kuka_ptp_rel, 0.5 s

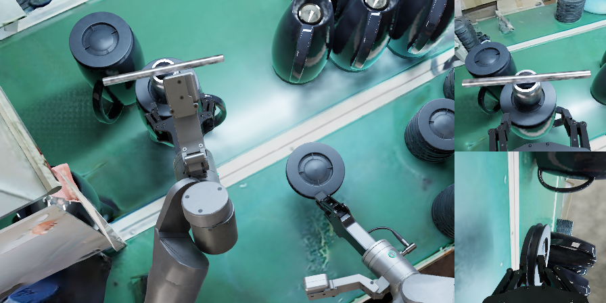R joints -33 46 -41 -113 -53 41 -18, 287 -190 109, 91 11 -40, 40 6 92, 14. L joints -29 10 47 -107 -63 49 63, 511 -22 300, 82 -21 -53, -26 -97 -2, 71. Camera 197 61 1087, 25 -14 -96, -48 -88 0

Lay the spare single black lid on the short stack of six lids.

R: PTP_REL {A1 -2.71, A2 -2.90, A3 5.09, A4 -7.13, A5 2.52, A6 11.80, A7 2.64}
R: GRIP(0.0)
L: PTP_REL {A1 2.18, A2 -3.01, A3 1.41, A4 -1.25, A5 2.63, A6 -1.91, A7 6.51}
L: GRIP(72.4)
